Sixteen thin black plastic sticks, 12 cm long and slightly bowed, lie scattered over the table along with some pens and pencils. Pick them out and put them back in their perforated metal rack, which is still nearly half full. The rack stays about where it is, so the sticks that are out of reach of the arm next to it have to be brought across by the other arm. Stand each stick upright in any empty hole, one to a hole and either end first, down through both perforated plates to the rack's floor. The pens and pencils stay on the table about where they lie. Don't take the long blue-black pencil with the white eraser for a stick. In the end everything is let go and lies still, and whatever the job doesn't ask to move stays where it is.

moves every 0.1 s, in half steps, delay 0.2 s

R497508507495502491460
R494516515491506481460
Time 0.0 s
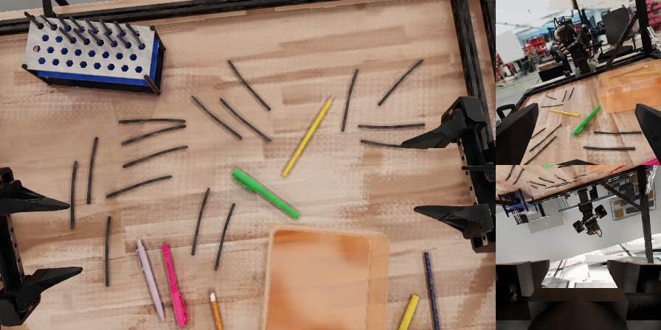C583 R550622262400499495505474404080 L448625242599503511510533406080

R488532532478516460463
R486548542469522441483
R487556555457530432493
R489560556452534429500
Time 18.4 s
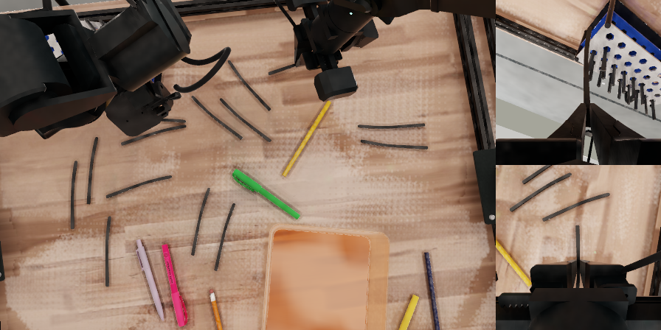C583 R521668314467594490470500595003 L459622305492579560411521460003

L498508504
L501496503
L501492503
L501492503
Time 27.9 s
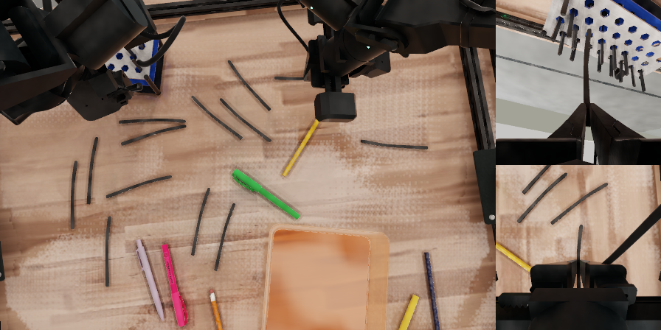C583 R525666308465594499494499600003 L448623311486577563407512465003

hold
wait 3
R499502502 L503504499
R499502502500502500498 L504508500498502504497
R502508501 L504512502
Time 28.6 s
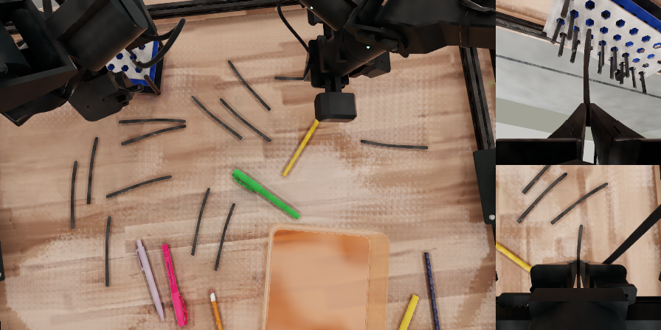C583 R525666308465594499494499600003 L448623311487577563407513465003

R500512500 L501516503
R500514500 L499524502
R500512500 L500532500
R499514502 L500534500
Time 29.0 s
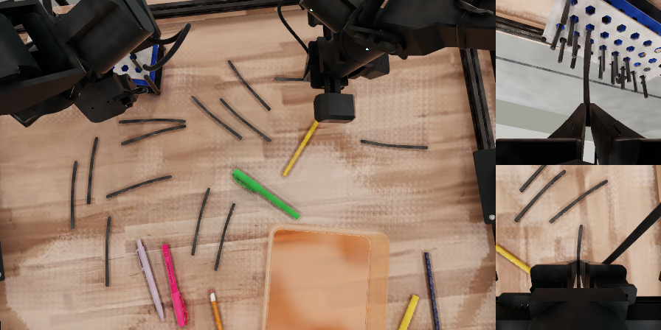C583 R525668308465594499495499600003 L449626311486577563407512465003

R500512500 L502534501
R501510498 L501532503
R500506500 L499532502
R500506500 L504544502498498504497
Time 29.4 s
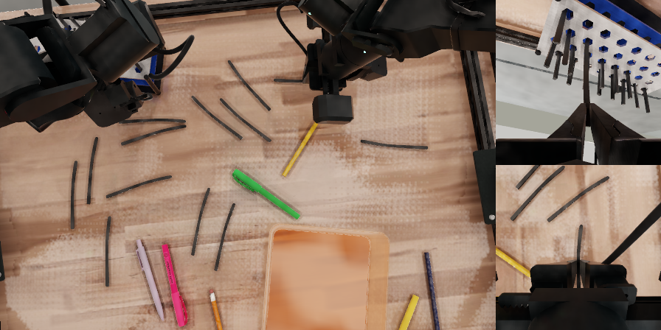C583 R525670308465594499495499600003 L449633311486577563407512465003

R500506500 L506558502497500507497
R500506500 L504550502499500508497
R502504501 L504532502
L502516501
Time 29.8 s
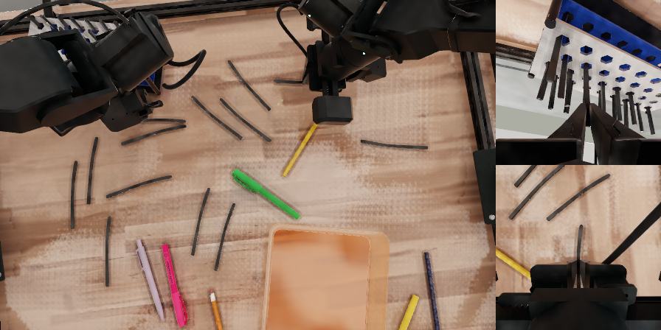C583 R525672308465594499495499600003 L449642311484577562407509465003

L500506500
hold
hold
hold
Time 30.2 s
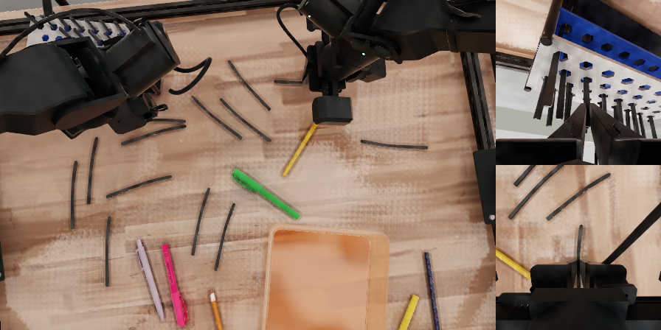C583 R525672308465594499495499600003 L450645311483577562407508465003

hold
R500500500500500500514 L500500500499500502514
R498500499500500500514 L500498500499500502508
R502484501500500500511 L501484498500500500505
R504468502 L502470496
R535458474499504497500 L527448494499494478500
R568456448500508496500 L549434493497488457500
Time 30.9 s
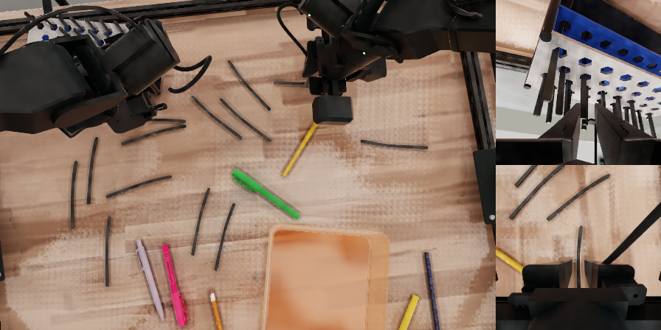C583 R525670308465594499495499600016 L449643311483577562407507465011

R594474427500510496514 L580464497488478436511
R604490420500512496514 L599502503479472426511
R607504417501510498508 L607536504467468425507
R605512421500508500500 L607548504461470429500
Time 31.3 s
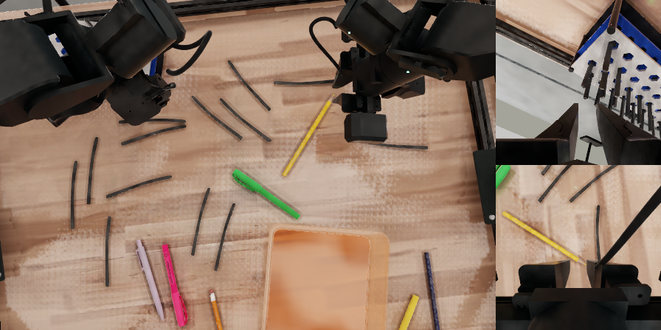C583 R539663297467594501500499600025 L461635311502582557418534454017

R587516435499506502500 L605558504456472435500
R571518446498504504500 L604560501453472437500
R545514465 L600562499447474440500
R529510478 L601562498442476443500
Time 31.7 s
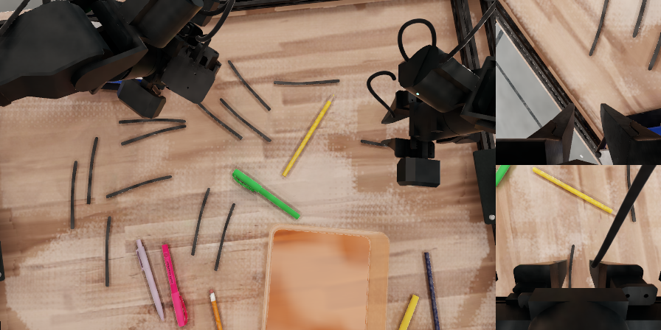C583 R558664283467594503506499600029 L482645311532587537453549427021

R513504490 L600560495438480445500
R506502496 L596560493440484448500
L579548494446490458500
L563538494456494466500
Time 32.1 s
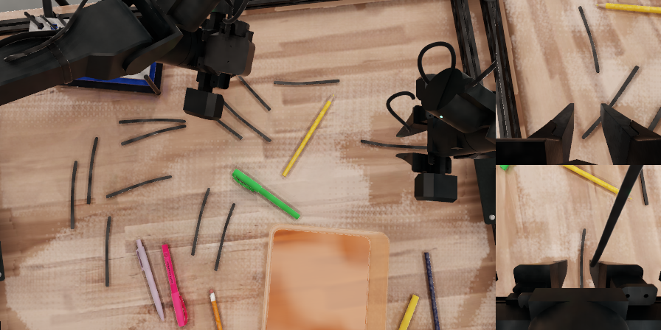C583 R563666278466594503506499600029 L502657311561578511484527405021

L541522496470496479500
L526516496479498487500
L510508496490500493500
L505504498
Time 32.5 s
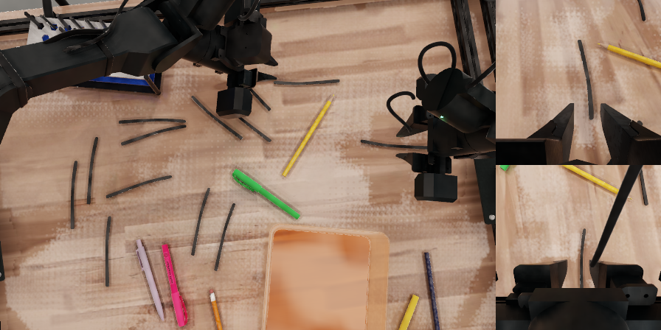C583 R563666278466594503506499600029 L513665310576565495493502400021

L500504500
hold
hold
hold
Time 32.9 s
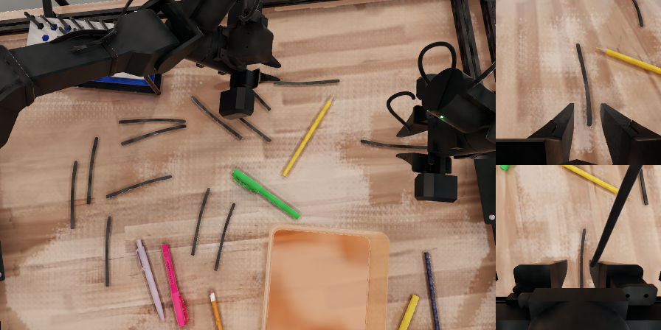C583 R563666278466594503506499600029 L514665309577563494492500400021

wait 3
R497510501 L504512495
R499522502 L509524493
R499528502 L509532493502498501500
R499528502 L505534498
R499520502 L503530497
R502518501 L502520501
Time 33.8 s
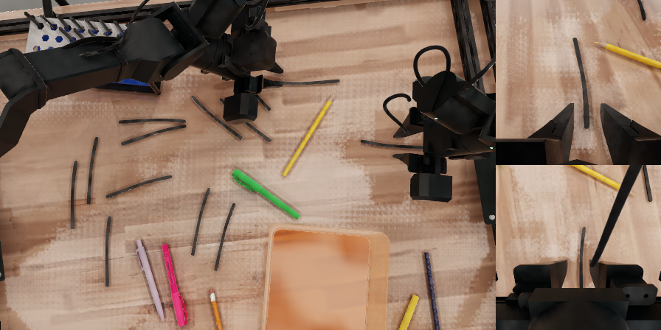C583 R563670279466594503507499600029 L515670308577564494493500400021

R500510500501500498471 L500510500500500500478
R500506500501500498471 L500506500500500500478
R499502502500500500483 L501504498500500500489
hold
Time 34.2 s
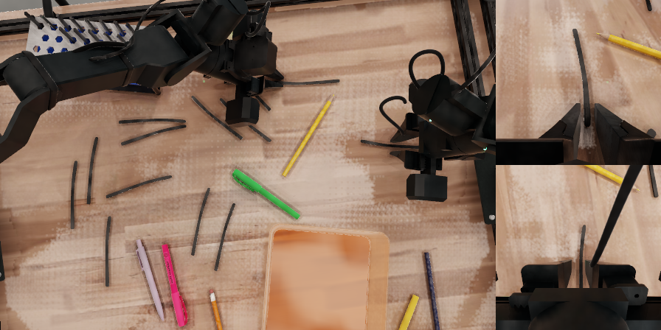C583 R563673279466594503506499600010 L516673308577563495493500400007

L497504501
L498504499
hold
hold
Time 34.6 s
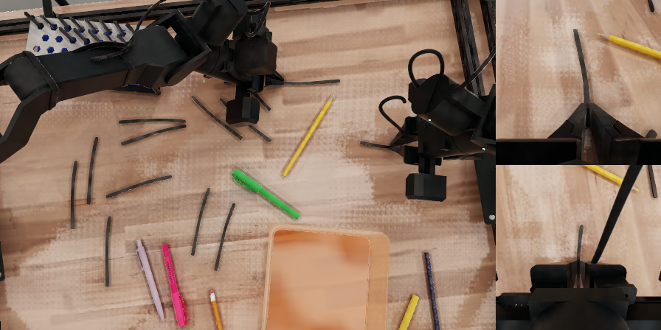C583 R563673279466594503507499600003 L516673308577563495493500400003

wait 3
L492488503508502506497
L483478504518504510497
L464452504538514523497
L449426507555522530497
R490492504 L434406507564530538497
R480482511501498503498 L426404505567534542497
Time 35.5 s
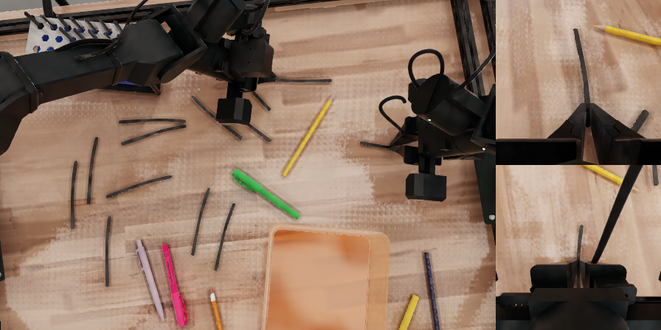C583 R563673279466594503507499600003 L510668309569572502486516402003

R452462532505494504498 L418404500565538547497
R429446548505490504498 L416402499564540549497
R407450565506486502498 L414402498560542552497
R402464571503482499498 L415404496556544552497
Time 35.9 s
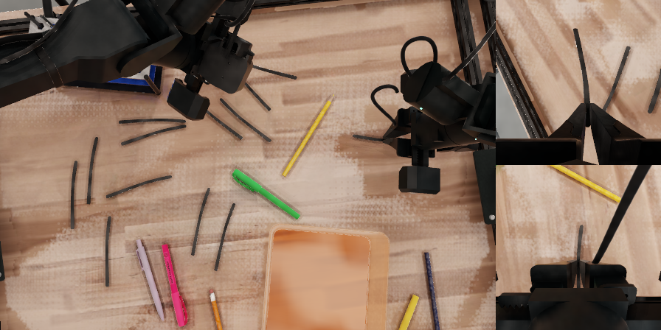C583 R557668283465594504504497600003 L495649310549585522453546425003

R399484579501480498498 L413400495553544553497
R402496578498478499498 L412400493550544556497
R418508565498482499498 L411404490546544561497
R434512552497484501498 L408408491542544564497
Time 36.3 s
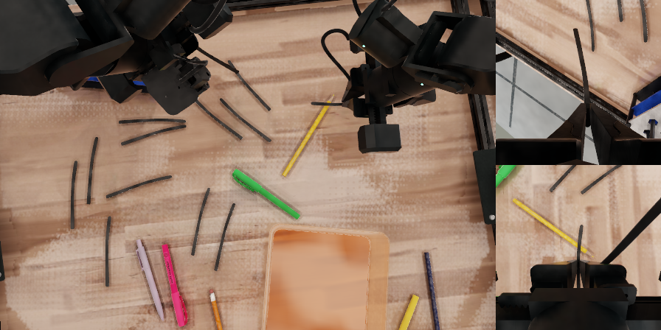C583 R538664298466594500491497600003 L478630309527586543417544465003

R456512536499490502498 L413422491536542563497
R471508522499492502498 L415436490532540564497
R485500509 L440488492518532554497
R493498506 L461532494508524543497
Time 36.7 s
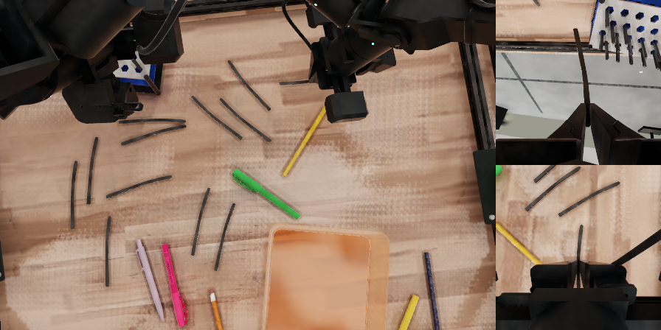C583 R527667307467594495482499598003 L460613308507579561400508502003

L484554496501510522497
L496550500
L502534501
L500522500
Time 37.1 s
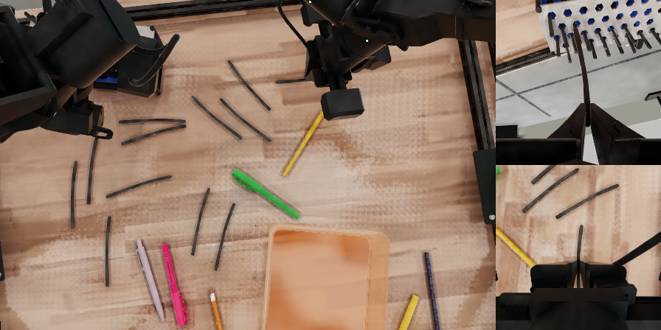C583 R526667308467594495481499598003 L453619307497576565403483516003

L500506500
hold
hold
L502496501
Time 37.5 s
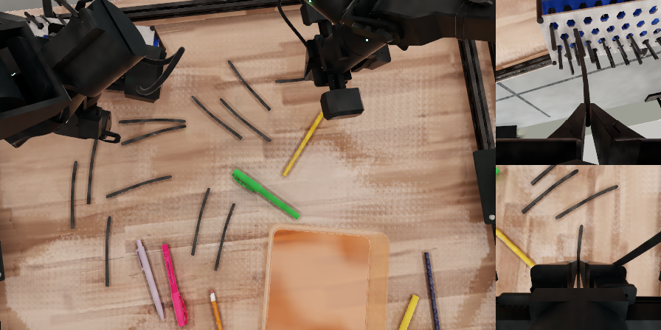C583 R525667308466594495481499598003 L453623307497576565403483515003

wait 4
R501502498 L503502499499502497497
R503506499 L503506499
R500510500 L503510497
R500512500 L500508500
R500514500 L500514500
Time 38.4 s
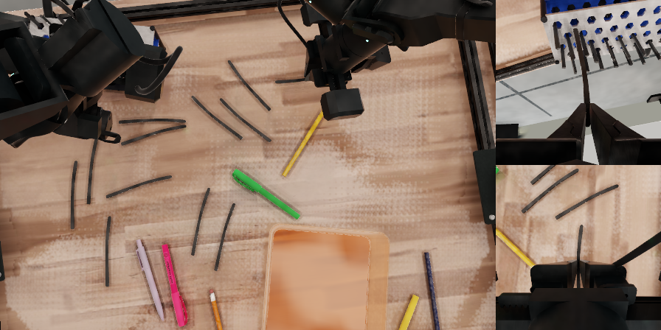C583 R525667308466594495481498598003 L454623306498576565402485516003

R500514500 L500516500
R500514500 L500526500
R500510500 L499530502
R500510500 L499536502
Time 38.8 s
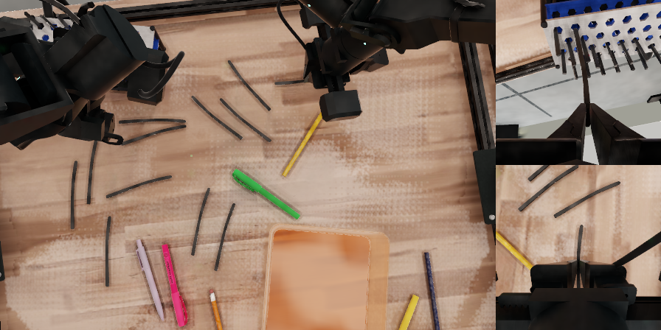C583 R525670308466594495481498598003 L454626306499576565402485516003

R500508500 L499534502
R501506498 L500534500501500498497
R501506498 L497534501
R500506500 L499534502
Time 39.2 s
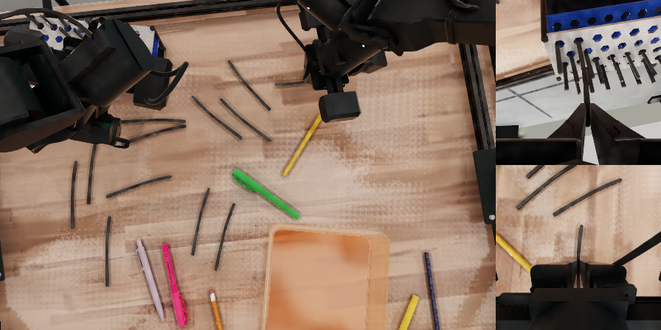C583 R525671308466594495481498598003 L454632306499576565402485516003

R500504500 L499540502501500498497
R501504498 L497536501
L496526500
L500510500
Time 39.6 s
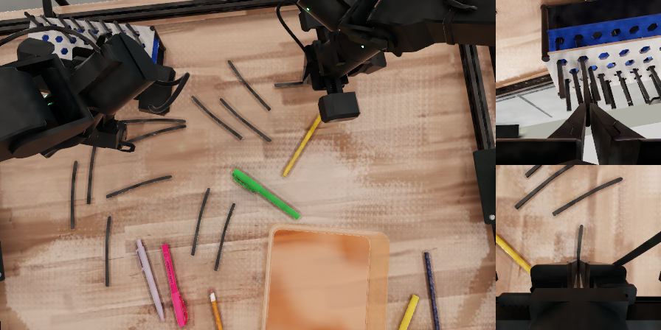C583 R525672308466594495481498598003 L453639307500576565402486516003

L500504500
hold
hold
hold
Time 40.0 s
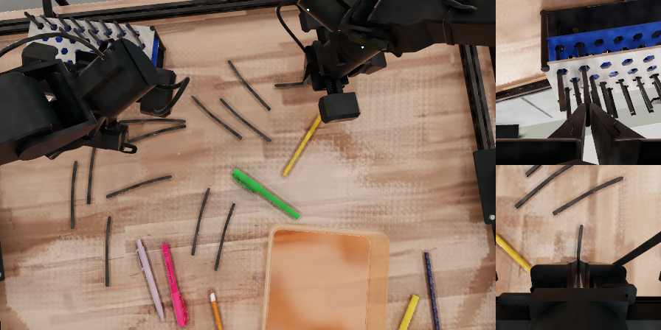C583 R525672308466594495481498598003 L453642307500576565402486516003

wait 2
R500500500498500499514 L500500500498500499514
R501498503498500499514 L500500500498500499508
R504482500500500500511 L499484497500500500505
R506464501 L497470497
R539440484502500510500 L529462499495486472500
R572424470502500516500 L558466501489474445500
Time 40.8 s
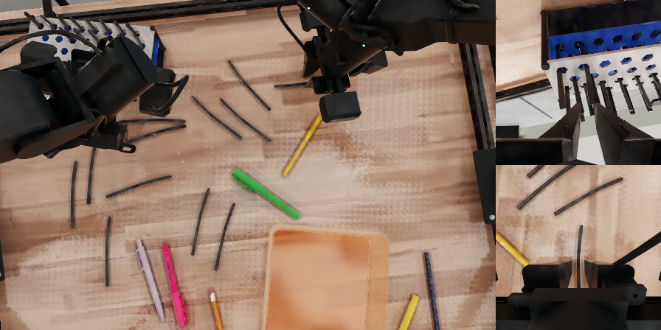C583 R526670308466594494481499598016 L453640306500576565402486516011

R598426453507500529514 L581488504478462430511
R608432446512500538514 L587512505472460427511
R603448446521502544508 L587530505463456428507
R593454451526502546500 L585540506460454431500
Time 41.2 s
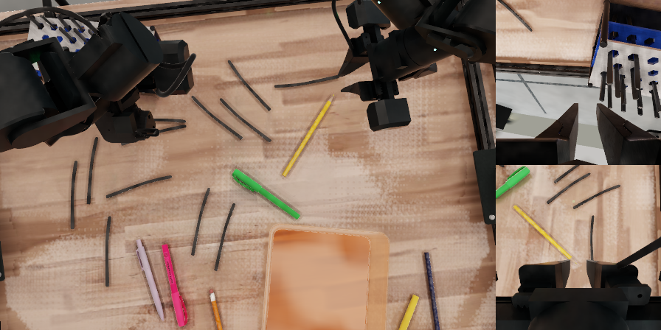C583 R541655301452588498482492598025 L465636307516580559403522496017

R569472460527502540500 L582546507454454435500
R550482469524500534500 L583546505453456437500
R528492479517500522500 L581546504447456440500
R515496489510500513500 L579546503444458443500
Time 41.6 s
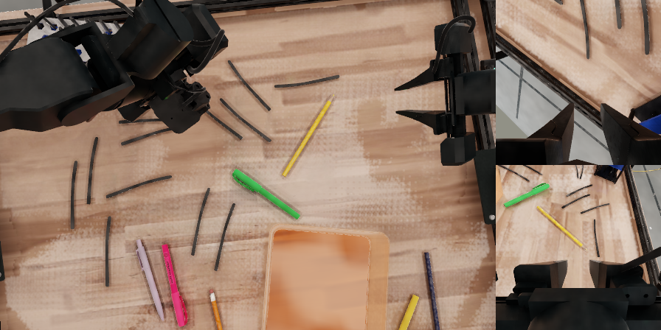C583 R557647292429569513489471595029 L482644307537582544430555455021

R506496496504500506500 L578548501438460445500
L578548501436460447500
L574546499433464452500
L572544498434468456500
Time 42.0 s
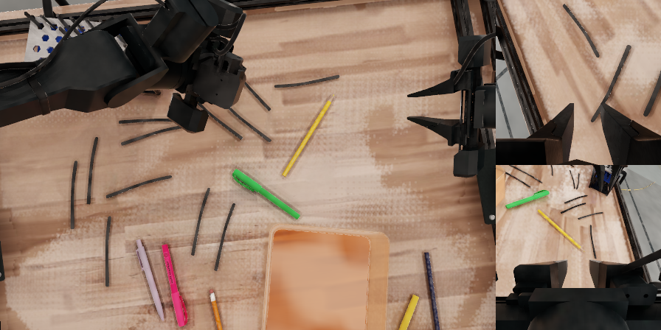C583 R560646290423562517492464593029 L498654308557578526471549418021

L559536499441476464500
L546530498451480472500
L531518498468488482500
L518512499479494489500
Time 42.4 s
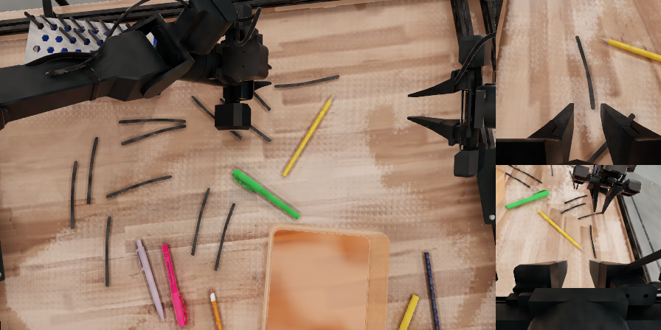C583 R560646290423562517492464593029 L511663307573568510501513401021

L509504499490498493500
hold
hold
hold
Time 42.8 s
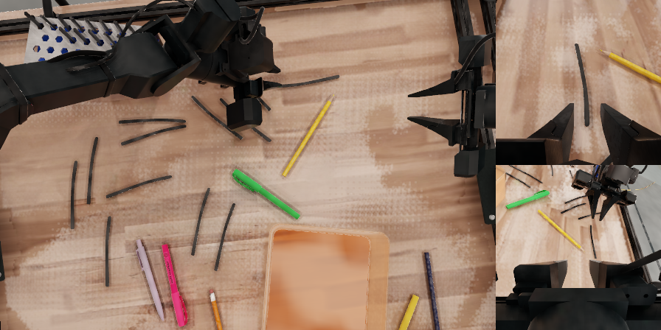C583 R560646290423562517492464593029 L514665307577563505507499400021

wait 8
L503514499
L509524499
L511530500
L509530499
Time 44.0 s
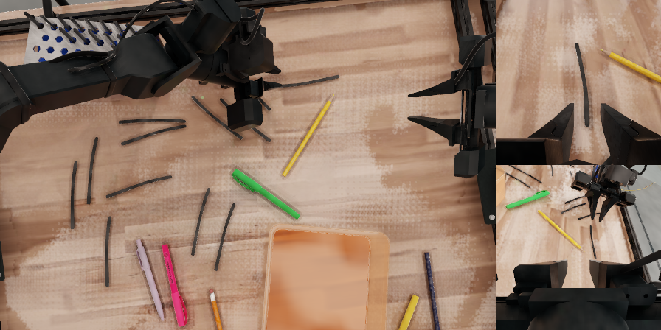C583 R560646290423562517492464593029 L514667307577563504507499400021

L506524501
L504518502
L502510501502500501478
L502502501502500501478
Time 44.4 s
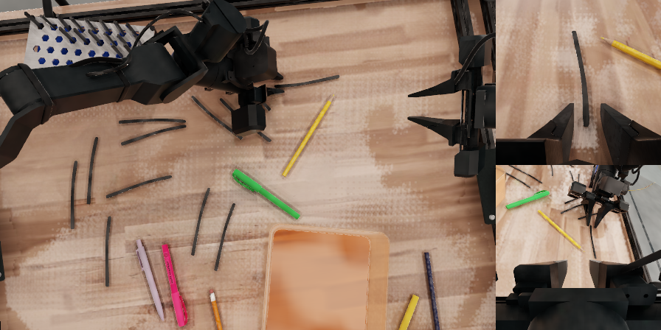C583 R560646290423562517492464593029 L516672306577563504506499400021

L500500500500500500489
hold
hold
hold
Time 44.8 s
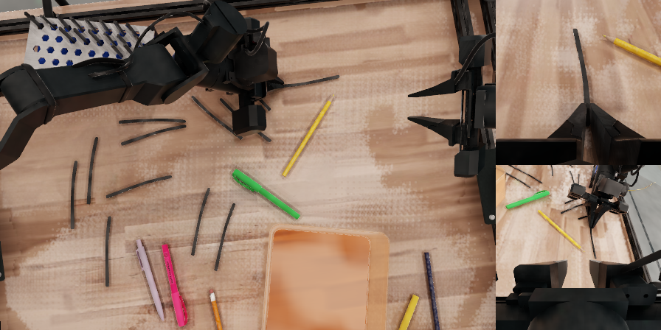C583 R560646290423562517492464593029 L516673307577563505507499400003

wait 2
L494486504509502504497
L486474507518506510497
L460444511538514523497
L443420517554522532497
L423408517565530541497
L413404515569536547497
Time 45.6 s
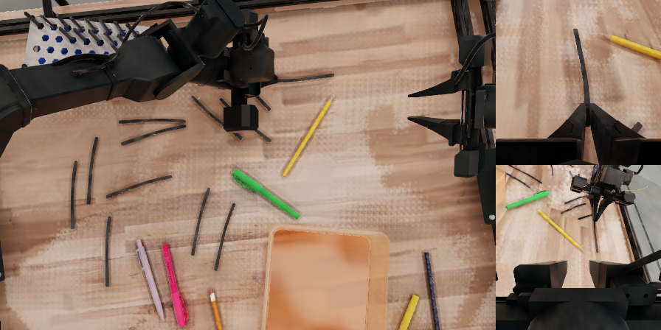C583 R560646290423562517492464593029 L511666308571570511498517401003

L406406512567540552497
L404408511563540555497
L401406508559542556497
L400404505558544557497
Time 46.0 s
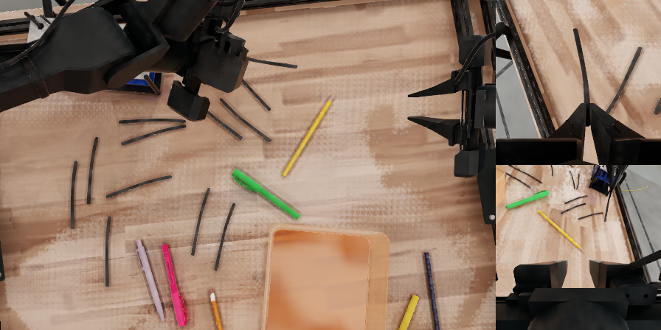C583 R560646290423562517492464593029 L494647311552581529461552424003

L399406502552544561497
L397406502549544564497
L393410500545544567497
L394412498542544570497
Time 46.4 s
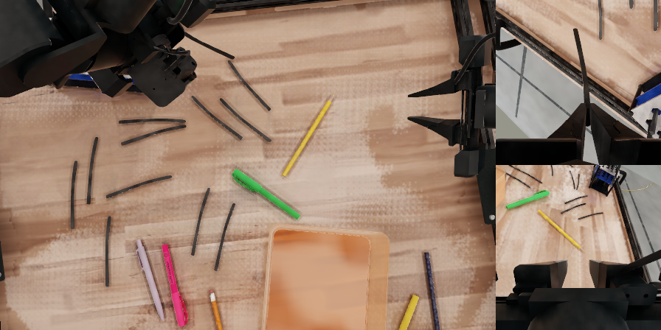C583 R560646290423562517492464593029 L474628312531583547421550464003

L397432497535540571497
L400446499528538573497
L427496497513530560497
L451534497504524547497
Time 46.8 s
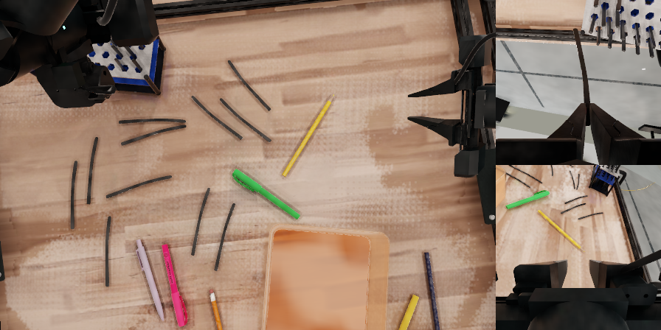C583 R560646290423562517492464593029 L454612312510578562401511501003

L478556500499512523497
L493556501501504509497
L500540500
L501526498
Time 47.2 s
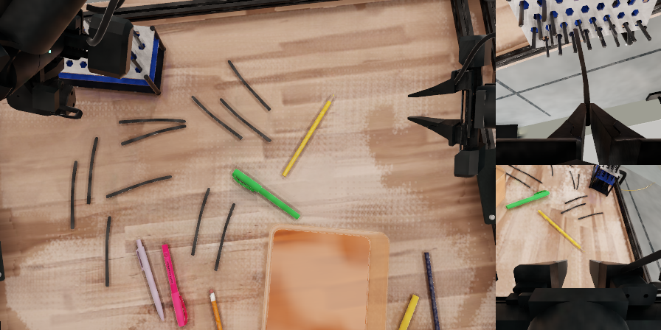C583 R560646290423562517492464593029 L445618312498576564403483517003

L500510500
hold
hold
hold
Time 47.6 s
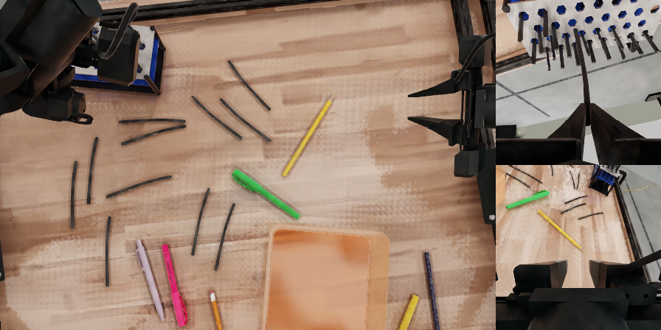C583 R560646290423562517492464593029 L446623312498576565403483516004

L500504500
L502512501
L502516501
L502518501
L500524500
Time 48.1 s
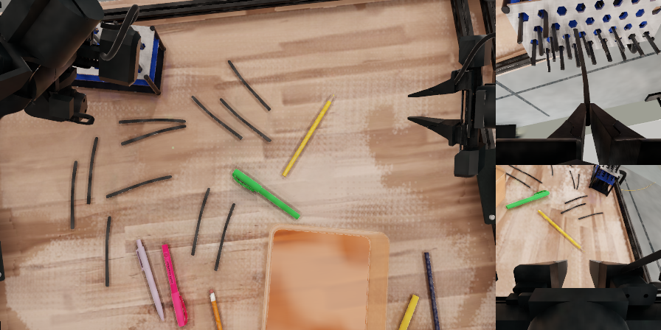C583 R560646290423562517492464593029 L446624312498576565403484516004

L500530500
L501532503
L501536503
L500534500
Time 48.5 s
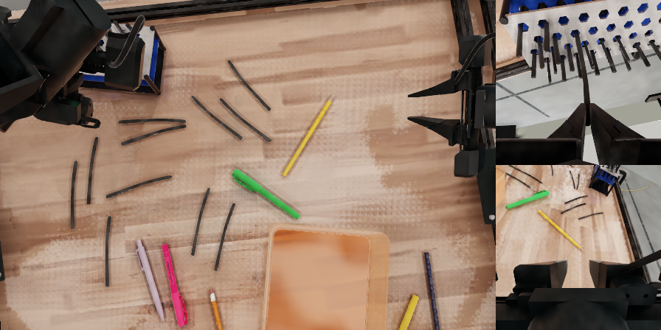C583 R560646290423562517492464593029 L446629312498576565403484516003

L500530500
L500536500499500497497
L499538502
L499532502
